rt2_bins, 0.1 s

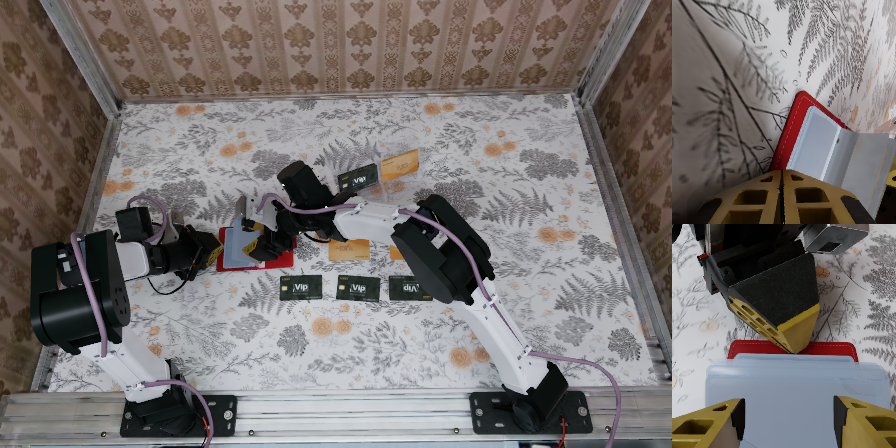R 334 202 44, -6 87 -50, 100 7 0, 46. L 331 275 14, 51 -60 -62, 39 -49 78, 0. Camera -162 -1 947, 50 3 -86, 0 -100 -3

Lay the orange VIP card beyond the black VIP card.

0 128 128 127 128 128 128 131 129 128 128 128 128 128 254
